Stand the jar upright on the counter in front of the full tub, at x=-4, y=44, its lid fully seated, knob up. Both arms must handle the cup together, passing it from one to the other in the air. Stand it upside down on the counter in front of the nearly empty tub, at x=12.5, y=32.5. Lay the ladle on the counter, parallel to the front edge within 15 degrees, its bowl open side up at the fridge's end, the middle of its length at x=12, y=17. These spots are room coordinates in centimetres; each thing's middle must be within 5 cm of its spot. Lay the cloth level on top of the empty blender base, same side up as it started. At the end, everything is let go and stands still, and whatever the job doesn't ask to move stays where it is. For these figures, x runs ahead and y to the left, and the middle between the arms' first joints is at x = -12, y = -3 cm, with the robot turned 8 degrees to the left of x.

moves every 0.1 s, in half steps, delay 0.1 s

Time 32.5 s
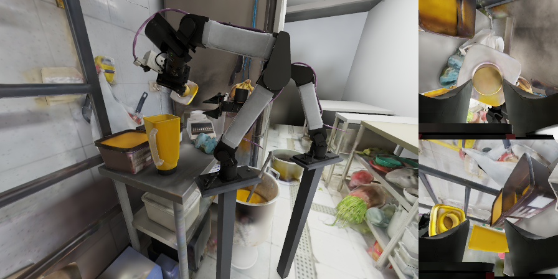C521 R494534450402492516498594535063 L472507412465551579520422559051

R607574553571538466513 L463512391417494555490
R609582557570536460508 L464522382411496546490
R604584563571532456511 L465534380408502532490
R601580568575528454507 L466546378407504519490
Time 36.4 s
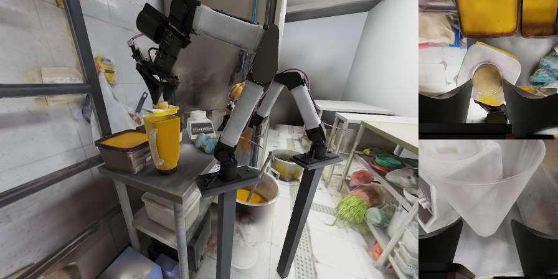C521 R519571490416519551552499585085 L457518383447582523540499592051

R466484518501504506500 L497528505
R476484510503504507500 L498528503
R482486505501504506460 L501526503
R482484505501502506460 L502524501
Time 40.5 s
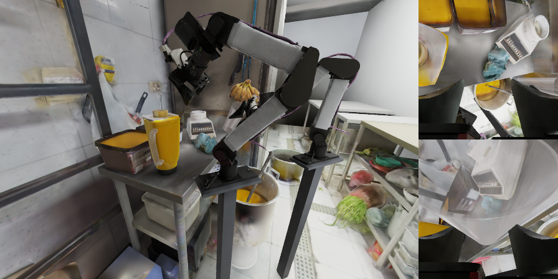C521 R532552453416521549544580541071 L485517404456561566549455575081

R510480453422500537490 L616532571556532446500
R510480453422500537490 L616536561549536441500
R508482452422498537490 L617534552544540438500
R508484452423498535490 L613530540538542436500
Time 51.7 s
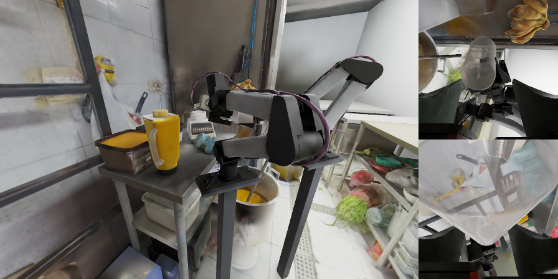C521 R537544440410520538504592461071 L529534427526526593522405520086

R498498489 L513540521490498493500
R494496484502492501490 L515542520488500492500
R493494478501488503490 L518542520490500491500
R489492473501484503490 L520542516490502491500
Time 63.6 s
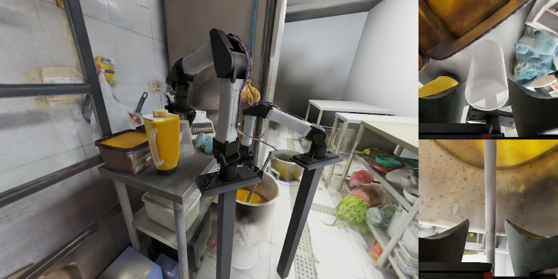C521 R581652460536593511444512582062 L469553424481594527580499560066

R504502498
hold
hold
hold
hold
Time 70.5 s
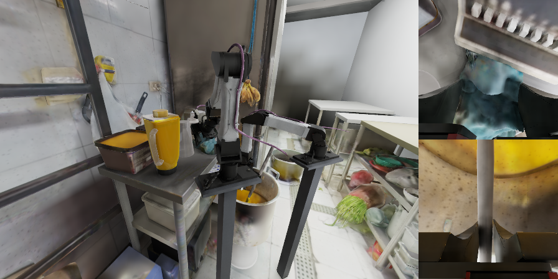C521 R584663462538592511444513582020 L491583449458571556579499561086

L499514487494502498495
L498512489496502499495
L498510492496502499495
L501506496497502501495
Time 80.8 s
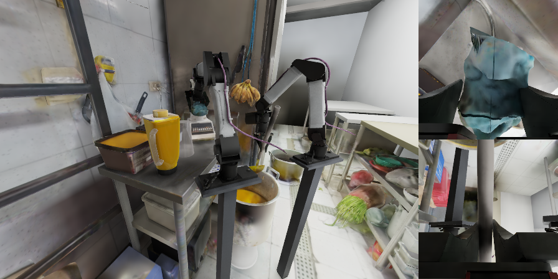C521 R569584421490589455598502482020 L480543493477578559594502534086

L515336428523500506500
R483486503502508501490 L503326396525496505500
R467472506503516502490 L491340371522496503500
R443450510506530502490 L468376348517490500500
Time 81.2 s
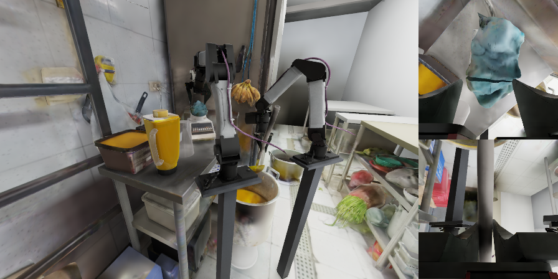C521 R569583420489589455598503481020 L482529480477578559594501535086

R421432517508540503490 L453404341514488500500
R404418520509548504490 L454418336515486503500
R399414521509552504490 L457418336517486507500
R403412522512552501490 L464418338519482511500
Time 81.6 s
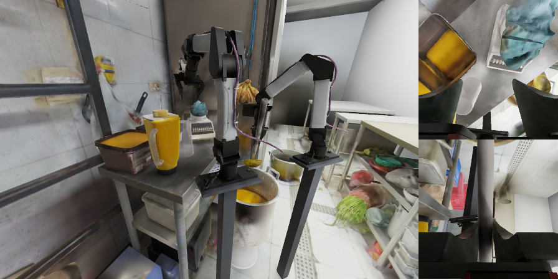C521 R558574421480591463594506466020 L473520453473578556589498546086

R408410522516552498490 L468422343520480513500
R411406524522548496490 L477432366519482515500
R416402525531544494490 L482440387516486516500
R419410527539536492490 L497452433513494513500
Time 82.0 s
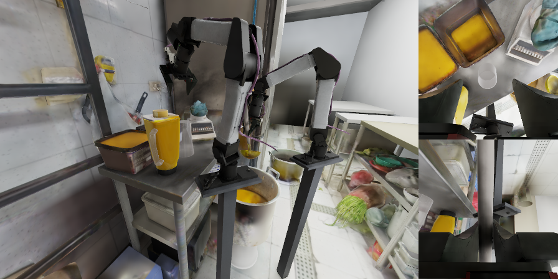C521 R544561421476594475585508449020 L465513428461575554580499559086

R423422528547530491490 L507460468511502512500
R423454528552524487490 L514466490510506509500
R425486529557518483490 L513466492509504508500
R427518530559512480490 L512464493510504509500
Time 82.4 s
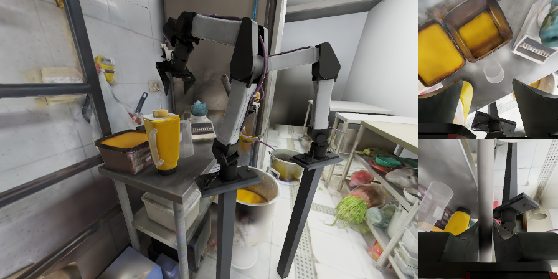C521 R533547420478597496581516444020 L464512422459574554579499561086

R426534535564508480490 L512462493509504511500
R424546538566504482490 L509464494510502509500
R423552542567500483490 L505474496507502507500
R427558547564498483490 L500484500
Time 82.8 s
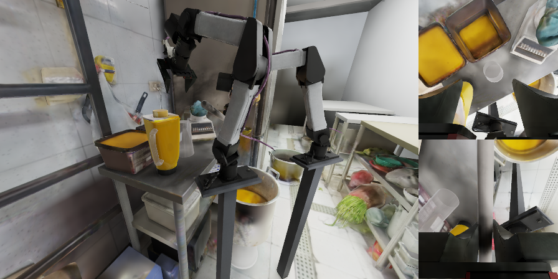C521 R522552418487597521584522450020 L465509421458571557580500560086

R431562552562498484490 L498490503
R442564557554498484490 L498490503
R447566561549500488490 L498492503
R456564562542500487490 L499494502
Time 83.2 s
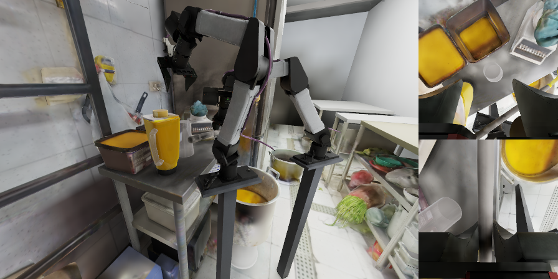C521 R511564420494591541588524459020 L465508421458570558580500559086

R462562559537500489490 L499498502
R465556551530500491490
R471552546526500491490
R480546540520500492490
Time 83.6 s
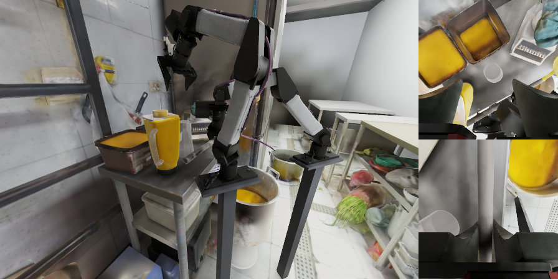C521 R507575424500587549590522461020 L465508421457569558580500559086

R487542537516498494490
R491536535513498495490
R495536533513498492490
R503540531511498488490
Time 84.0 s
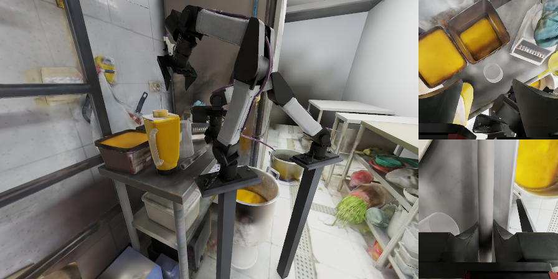C521 R505579425499587550590523462020 L465508421457569558580500559086

R503540531511500488490
R501528530510500492490
R499518531511500495490
R499516531511500495490
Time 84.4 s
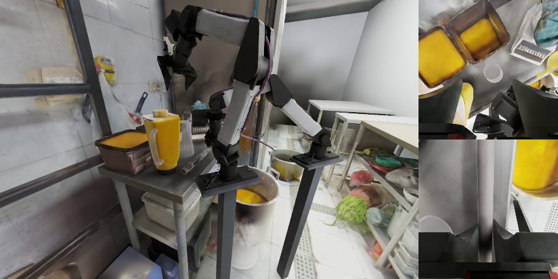C521 R505583425502587550590520462020 L465508421457569558580500559086

R499516531511500495490
R499516531511500495490
R499514531511500495490
R499508526509500497490
R497500515507500500490
R499500509
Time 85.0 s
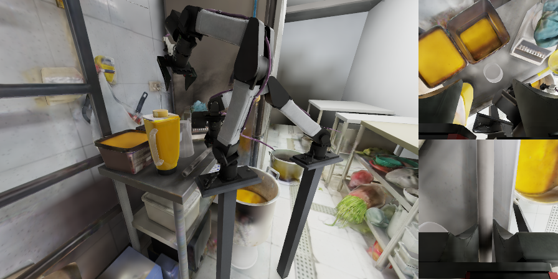C521 R505585428503585552591519463020 L465508421457569558580500559086

hold
hold
hold
hold
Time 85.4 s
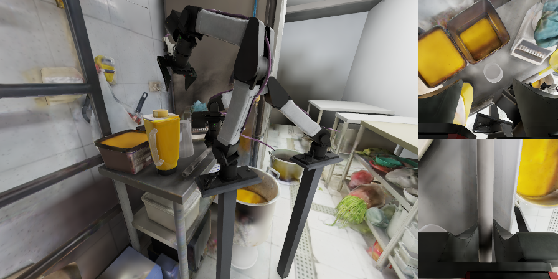C521 R505585429503584554591520463020 L465508421457569558580500559086

R499500497
R499500497
hold
R499500497500500500515
R499500497500500500515
R501502498500500500513
R503506495
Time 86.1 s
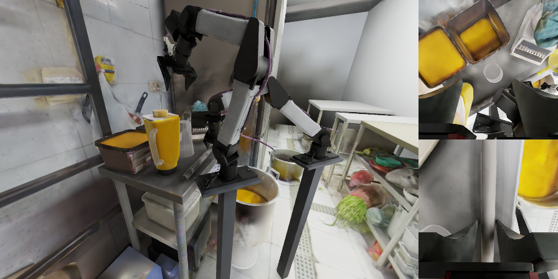C521 R505584430503583556591521464033 L465508421457569558580500559086

R504506493
R504508493
R504506493
R503500495494500498512
R502494494496500499512
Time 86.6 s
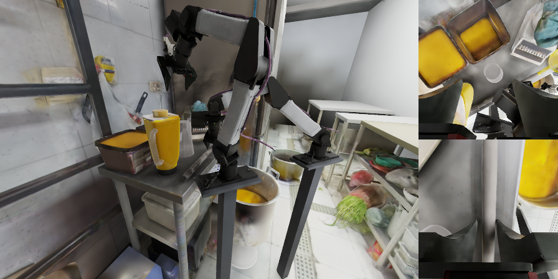C521 R505584430503583556591521464036 L465508421457569558580500560086

R499478494497498501518
R498462496499498504512
R501438498501494506510
R504416501503490509500
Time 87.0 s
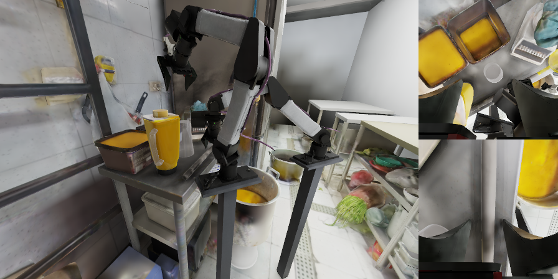C521 R505583429503583555591521464056 L465508421457569558580500560086

R532394507502478504500
R560380511501468498500
R599384518500454486500
R626400527498444474500
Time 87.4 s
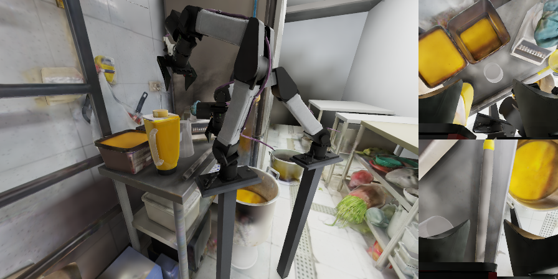C521 R511572429499583556595519474059 L465508421457569558580500560086

R650414531499436470500
R658422530497430472500
R660428524501426474500
R655432520505426479500
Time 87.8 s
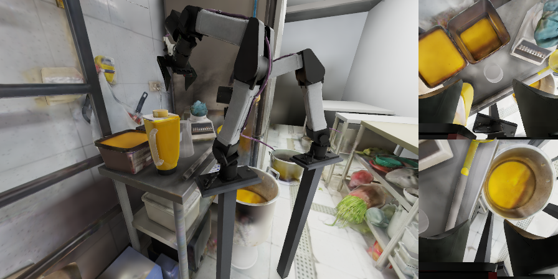C521 R534560436493584554600507501059 L465508421457569558580500560086

R635446514507434483500
R618456512509442487500
R572476505505458489500
R539490500501474491500
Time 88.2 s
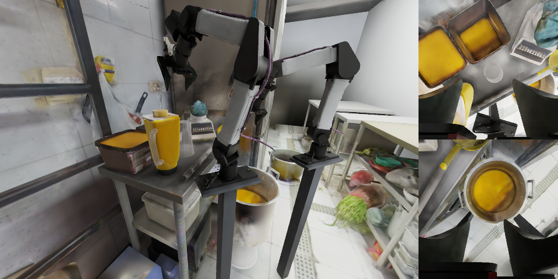C521 R555550439482582554595501530059 L465508421457569558580500560086

R513502495499484494500
R511504495497492498500
R508502496
R508500496
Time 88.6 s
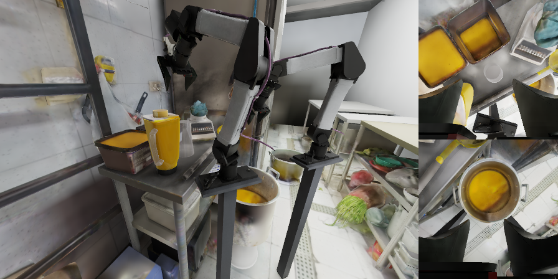C521 R557550439481583553593497538059 L465508421457569558580500560086

R505498496
R502496497
hold
hold
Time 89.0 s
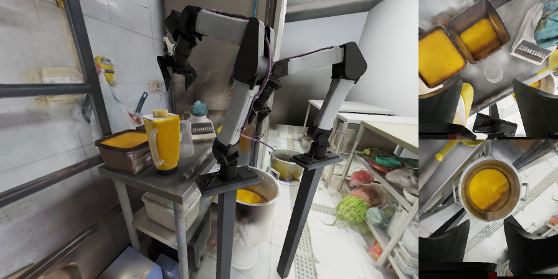C521 R558550439480583552592498539059 L465508421457569558580500560086

hold
hold
hold
hold
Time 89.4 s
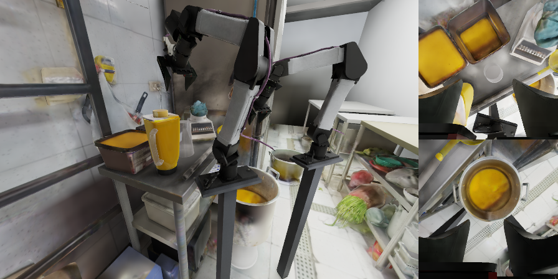C521 R558550439480583551592498539059 L465508421457569558580500560086

hold
hold
hold
hold
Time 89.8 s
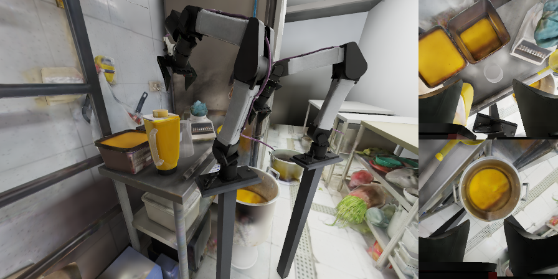C521 R558550439480583551592498539059 L465508421457569558580500560086

hold
hold
hold
hold
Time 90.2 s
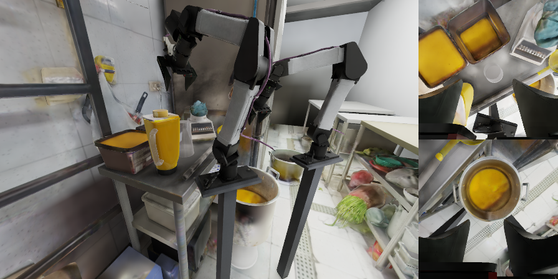C521 R558550439480583551592498539059 L465508421457569558580500560086

done
